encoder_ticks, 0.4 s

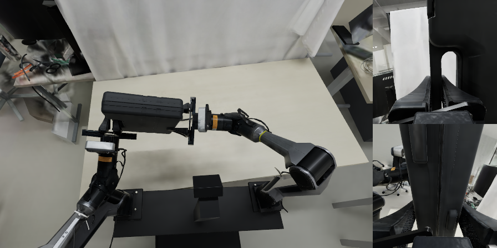R joints 32 86 -52 -63 -56 38, 218 68 367, 10 99 3, 96 -10 24, 59. L joints -22 36 -11 -17 -48 32, 229 255 409, 89 -14 44, -5 -98 -22, 14. Camera -102 25 956, 45 -1 -89, -5 -100 -1
2415,3031,1460,1326,1415,2475,59,1796,2457,1923,1855,1501,2413,14

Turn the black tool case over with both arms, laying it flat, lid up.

2431,3007,1438,1333,1423,2438,19,1797,2439,1970,1874,1431,2411,0
